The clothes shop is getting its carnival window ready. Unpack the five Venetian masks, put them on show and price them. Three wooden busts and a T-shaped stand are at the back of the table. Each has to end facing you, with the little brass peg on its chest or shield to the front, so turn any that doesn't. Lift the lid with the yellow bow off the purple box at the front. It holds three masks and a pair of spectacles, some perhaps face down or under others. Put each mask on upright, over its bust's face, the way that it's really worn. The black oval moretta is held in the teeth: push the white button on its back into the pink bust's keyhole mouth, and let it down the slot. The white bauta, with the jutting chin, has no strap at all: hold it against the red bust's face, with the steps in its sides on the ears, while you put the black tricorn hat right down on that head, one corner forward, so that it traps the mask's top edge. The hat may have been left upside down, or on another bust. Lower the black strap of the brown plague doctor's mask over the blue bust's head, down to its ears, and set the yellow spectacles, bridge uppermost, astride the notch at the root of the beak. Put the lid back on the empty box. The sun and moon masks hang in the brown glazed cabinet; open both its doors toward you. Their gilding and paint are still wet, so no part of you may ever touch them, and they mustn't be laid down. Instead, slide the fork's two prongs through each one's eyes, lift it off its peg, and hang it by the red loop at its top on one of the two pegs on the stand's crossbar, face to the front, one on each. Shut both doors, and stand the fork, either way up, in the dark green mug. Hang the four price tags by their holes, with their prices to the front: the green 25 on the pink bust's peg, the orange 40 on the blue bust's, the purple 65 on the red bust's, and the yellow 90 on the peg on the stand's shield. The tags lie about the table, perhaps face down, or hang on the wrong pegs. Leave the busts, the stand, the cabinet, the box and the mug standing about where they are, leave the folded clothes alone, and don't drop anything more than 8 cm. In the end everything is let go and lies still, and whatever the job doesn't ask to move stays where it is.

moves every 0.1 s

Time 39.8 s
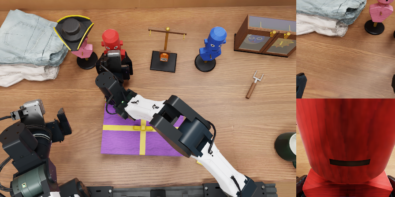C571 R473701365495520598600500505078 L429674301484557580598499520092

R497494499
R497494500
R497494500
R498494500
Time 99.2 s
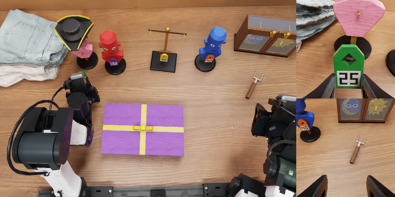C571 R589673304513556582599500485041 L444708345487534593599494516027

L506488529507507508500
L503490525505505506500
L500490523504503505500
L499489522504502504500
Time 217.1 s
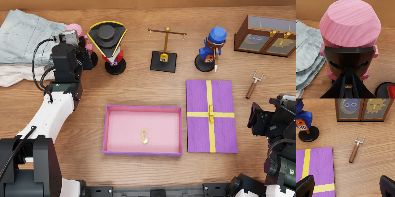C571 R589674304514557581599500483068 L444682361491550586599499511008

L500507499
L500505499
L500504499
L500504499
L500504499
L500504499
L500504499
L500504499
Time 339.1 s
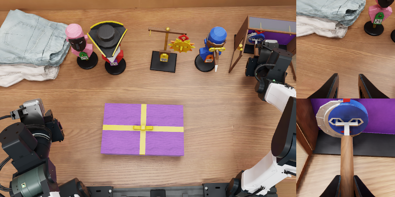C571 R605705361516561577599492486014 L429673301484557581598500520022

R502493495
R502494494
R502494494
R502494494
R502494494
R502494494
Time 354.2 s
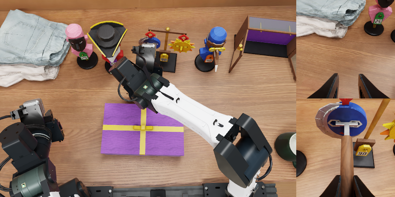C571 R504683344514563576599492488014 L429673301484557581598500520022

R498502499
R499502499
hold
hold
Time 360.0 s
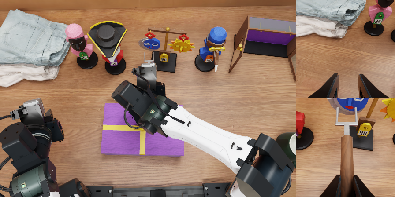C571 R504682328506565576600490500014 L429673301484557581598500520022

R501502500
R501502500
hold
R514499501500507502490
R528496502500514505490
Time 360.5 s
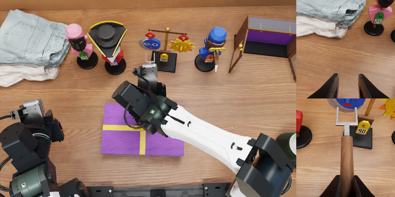C571 R506683327508566574599490498014 L429673301484557581598500520022

R535492499501519509490
R537485497502522513490
R535485493502523516490
R532487491502523518490
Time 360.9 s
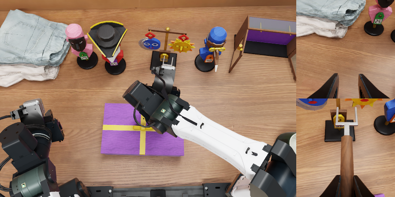C571 R517681324516569571598499478014 L429673301484557581598500520022

R532489490502523518490
R532490490501523517490
R533490491500524517490
R533491492500524517490
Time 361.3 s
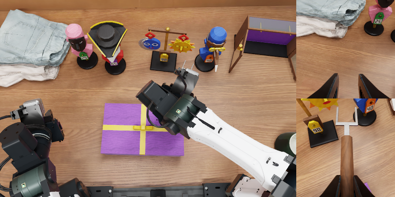C571 R528677320523572566589512456014 L429673301484557581598500520022

R533492491501524518490
R533492491501524517490
R534493490500524517490
R533493491500524517490
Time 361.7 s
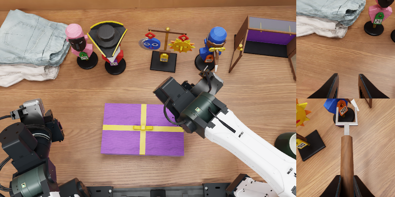C571 R539674316527576559572525435014 L429673301484557581598500520022

R533493490500524516490
R532494490500523516490
R532494490500523516490
R532495490499522516490
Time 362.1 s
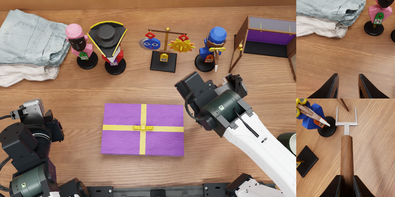C571 R551672312530580552549534420014 L429673301484557581598500520022

R531496489499522516490
R531497489499521515490
R530498489499521515490
R530498489498521515490
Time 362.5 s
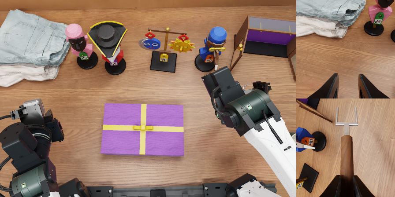C571 R563670308530585544523539411014 L429673301484557581598500520022

R530499488498521515490
R529499489498520515490
R528499490499520515490
R528499490499519516490
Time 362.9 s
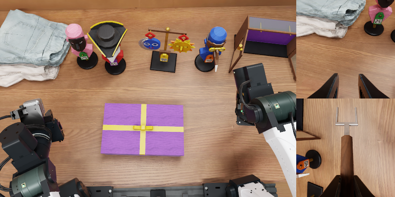C571 R575670304528589535494538408014 L429673301484557581598500520022

R528498491500519516490
R527497491500518515490
R526497492500517515490
R526495494501517515490
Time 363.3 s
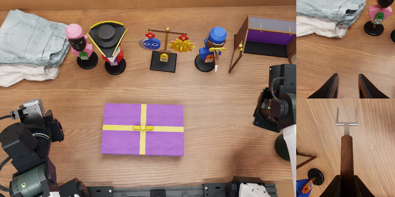C571 R587671299523594526465533412014 L429673301484557581598500520022

R526493496502517515490
R527492498503516515490
R528493498502516515490
R528493498503516514490
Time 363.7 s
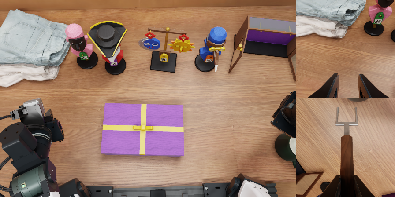C571 R596671295516597521443526422014 L429673301484557581598500520022

R528493499503515514490
R529493499503515514490
R531492500503516513490
R530493500504516512490
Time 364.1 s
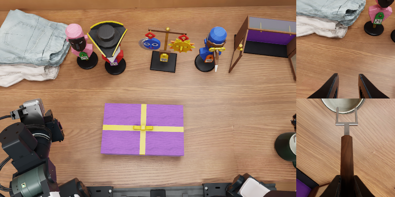C571 R607670291506598517423515438014 L429673301484557581598500520022

R521493503504510508490
R518493503504509508490
R518492503504508507490
R520493502504509507490
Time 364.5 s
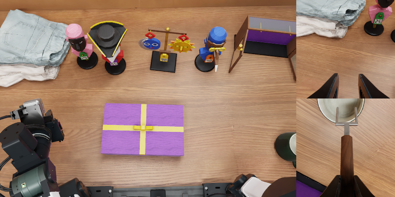C571 R614670289499599516413507451014 L429673301484557581598500520022

R517494503504508506490
R515494504504506505490
R513494505503506504490
R512495504503505504490
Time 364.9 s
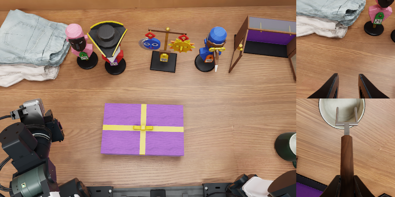C571 R618670288495599516410503457014 L429673301484557581598500520022

R512495504503506503490
R513495503503506503490
R512494504503505503490
R510495505503504502490
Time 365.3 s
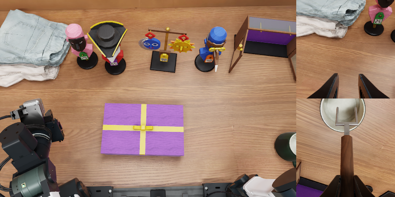C571 R621670287493598516407500462014 L429673301484557581598500520022

R507495506504502501490
R506495505504501501490
R506495505503501501490
R505495506503500500490
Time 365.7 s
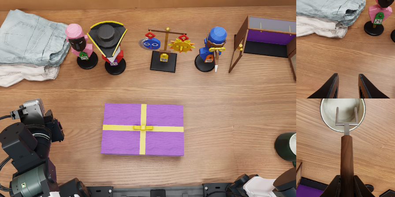C571 R621669287493598517407499464014 L429673301484557581598500520022

R505496506503500500490
R504497504
R503498503
R502499502
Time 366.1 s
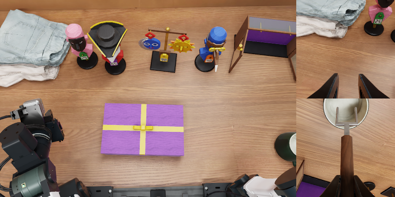C571 R622669288493598519407500464014 L429673301484557581598500520022

hold
hold
hold
R502513499
R502525498
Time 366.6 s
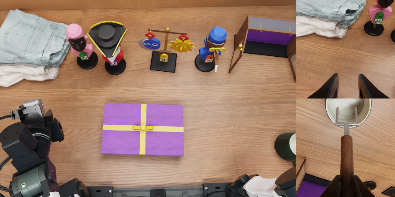C571 R623670289494598520407501464014 L429673301484557581598500520022

R499539494
R495543491498498503490
R495540490498498502490
R494535491
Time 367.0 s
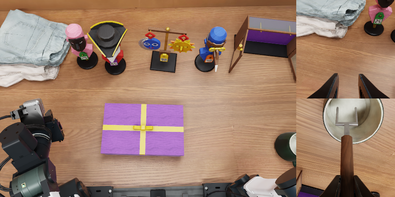C571 R625683288493598519407500464014 L429673301484557581598500520022

R494528492
R493524493
R494521493
R494519493
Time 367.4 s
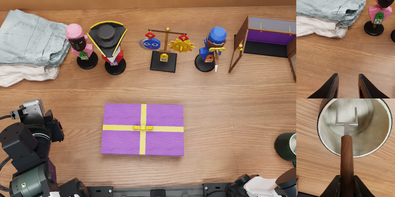C571 R625690287493598519407500464014 L429673301484557581598500520022

R494516493
R494515494
R494513494
R493513494
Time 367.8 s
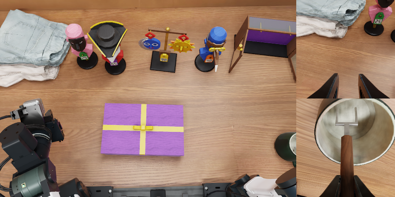C571 R625693286493598519407501463014 L429673301484557581598500520022

R494514494
R493515494
R493512494
R493510495
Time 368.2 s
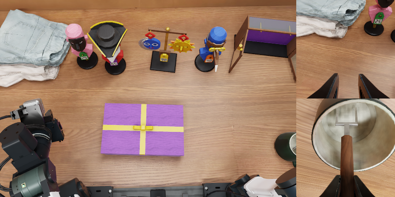C571 R625695286493598520407501463014 L429673301484557581598500520022

R494508495
R494508495
R494508495
R493508495
R495505496
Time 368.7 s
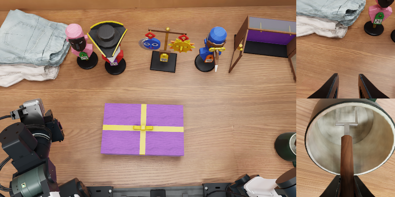C571 R624696285492598519407499463014 L429673301484557581598500520022

R497502498
hold
R500500499500499500517
R500499500500500500517
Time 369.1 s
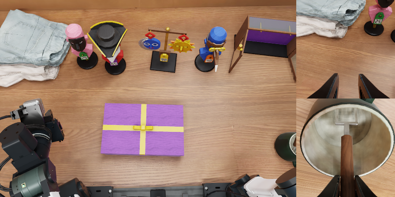C571 R623697285491598518407498463023 L429673301484557581598500520022

R500499500500500500513
hold
hold
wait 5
R502485501501500499500
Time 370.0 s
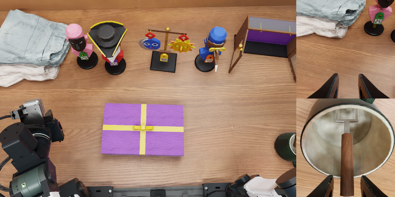C571 R623697285491598518407498463029 L429673301484557581598500520022

R503470502
R504461507502497496505
R505459511503495493505
R506471513503490492500
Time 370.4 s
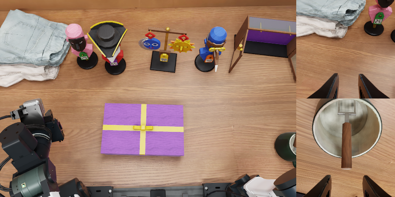C571 R623687286492598519408500461033 L429673301484557581598500520022

R508481515503486490500
R509489515502482488500
R509493514501480487500
R511493514501478485500
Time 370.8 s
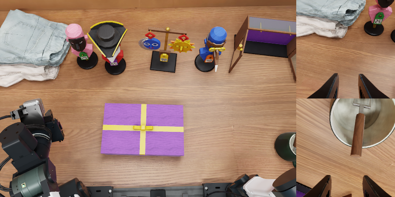C571 R625685290497598520415508447033 L429673301484557581598500520022

R511493512501478485500
R511492513501477485500
R510492514500476485500
R509492515500475484500
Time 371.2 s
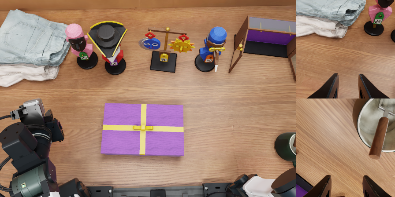C571 R627684294505597523431520431033 L429673301484557581598500520022

R509491516501475484500
R509491516501475484500
R508492515500476484500
R508493515500475484500
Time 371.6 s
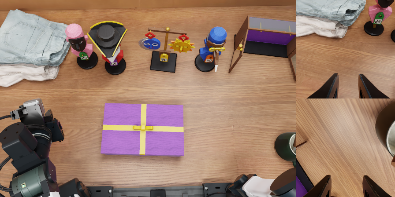C571 R631682300514595528453532418033 L429673301484557581598500520022

R507494514499475485500
R505495514499475485500
R505496515500475485500
R504496515500475485500
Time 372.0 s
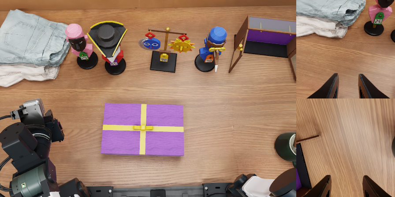C571 R634680305521591535478539411033 L429673301484557581598500520022

R503497514499475486500
R503496515499475486500
R503496516500474486500
R502498517500474486500
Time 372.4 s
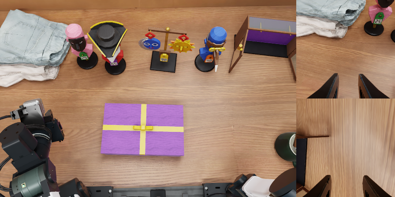C571 R637678309527587541505541409033 L429673301484557581598500520022

R501499518500474487500
R500499518499474487500
R500500519499473487500
R501502519499474487500
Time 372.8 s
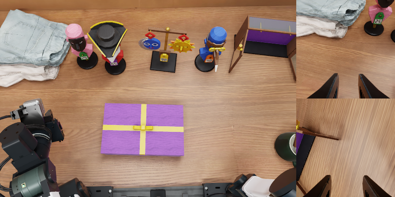C571 R640676314530582549532540414033 L429673301484557581598500520022

R502503519499474488500
R502505518499474488500
R502504519499474488500
R503502519500474488500
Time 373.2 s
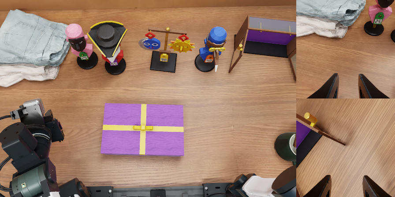C571 R641675319528578556556534424033 L429673301484557581598500520022

R503501520500474488500
R504498521501473487500
R507494522502473486500
R509490523504474485500
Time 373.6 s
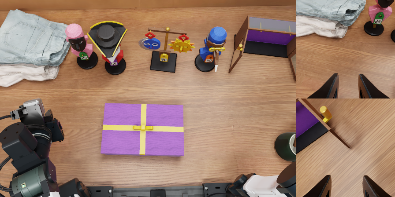C571 R642677324522576561576526440033 L429673301484557581598500520022

R509488523504474484500
R508488523504474485500
R509488523504474485500
R509489523504474484500
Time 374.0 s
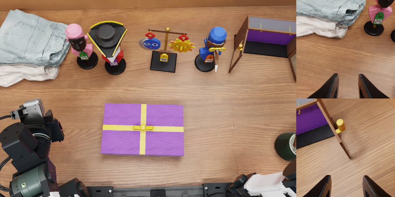C571 R644675329517572567591515461033 L429673301484557581598500520022

R508489523504474484500
R506491524504476486500
R505493526504478488500
R503495519503485492500
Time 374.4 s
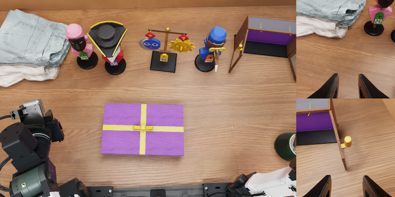C571 R647674335511569572598504481033 L429673301484557581598500520022

R502499518503490495500
R502500517502494497500
R504500518502496498500
R503500518502497498500
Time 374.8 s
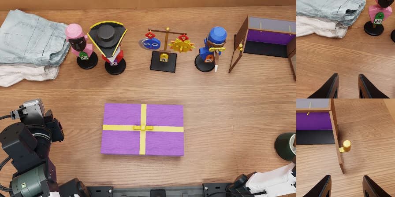C571 R648675337510569572599502484033 L429673301484557581598500520022

R501500519502497498500
R502500518502497499500
R503501517
R503500516
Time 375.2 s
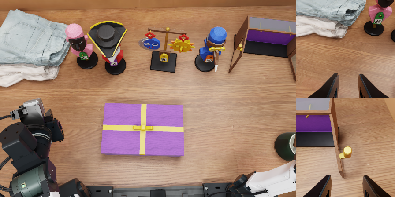C571 R648677340509568572599501486033 L429673301484557581598500520022

R502498514
R501497512
R502497510
R501497510
R501497510
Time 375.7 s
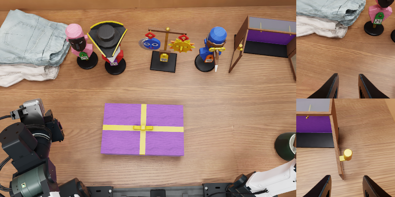C571 R648677341509568573599501487033 L429673301484557581598500520022

R501497510
R501498507
R500499504
R500499502
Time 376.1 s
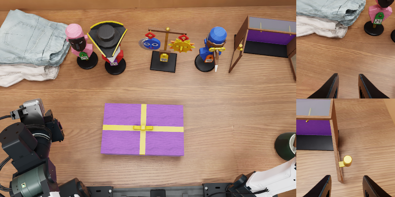C571 R649677343509568573599500488034 L429673301484557581598500520022

hold
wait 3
R501504505
R501507510
R500507508
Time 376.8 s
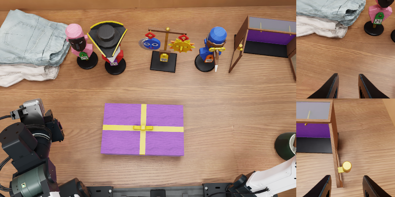C571 R649677345509567574599500488034 L429673301484557581598500520022

R500508507
R502505506
R503505507
R502505504
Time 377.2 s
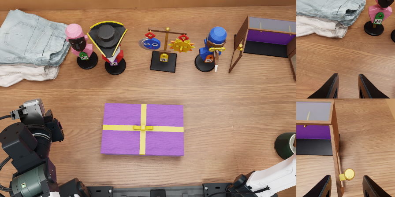C571 R649679348508567574599501489034 L429673301484557581598500520022

R502505503
R503505503
R503506505
R503507505
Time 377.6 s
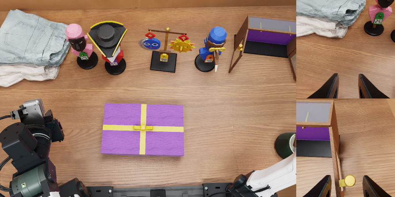C571 R649681350507567574599501489034 L429673301484557581598500520022

R503505503
R503503500
R503501499
R503500499
R503500499
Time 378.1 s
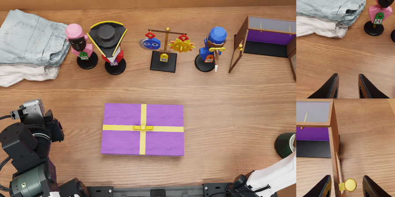C571 R649681350508567574599501489034 L429673301484557581598500520022

R503501499
R502502498
R501502498
hold
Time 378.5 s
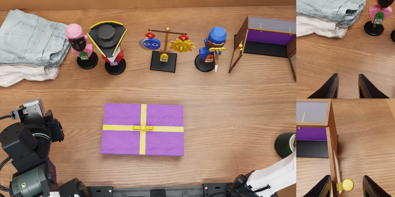C571 R650681350509567574599501488034 L429673301484557581598500520022

hold
R500501499500500500495
R500501499500500500495
R499501499500500500492
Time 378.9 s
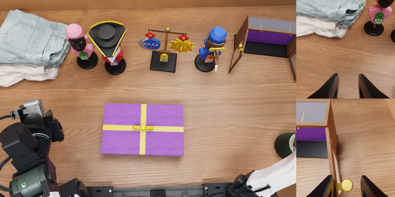C571 R650681350509567574599500488028 L429673301484557581598500520022

R499501499500500500492
R499502499500499500492
R499502499499500500492
R499502499500500500492
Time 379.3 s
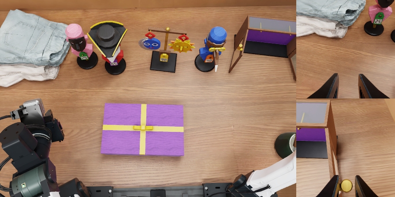C571 R650681350509567574599500488016 L429673301484557581598500520022

R499502499500499500492
R498502498499499501494
R498503498499499501495
R498502498499500501495
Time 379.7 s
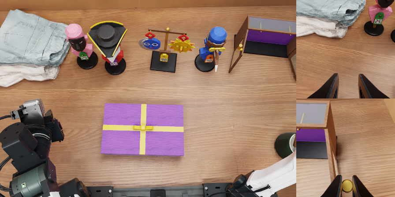C571 R650681350510566574599500488012 L429673301484557581598500520022

R498502498499500501495
R498502498499500501506
R498502498
R498502498
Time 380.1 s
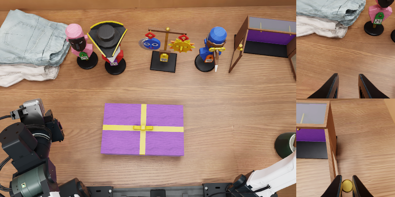C571 R650681350510566574599500488012 L429673301484557581598500520022

R498502499
R499502499
hold
R486501496500501500500
R472500493500502500500
R464501495499504501500
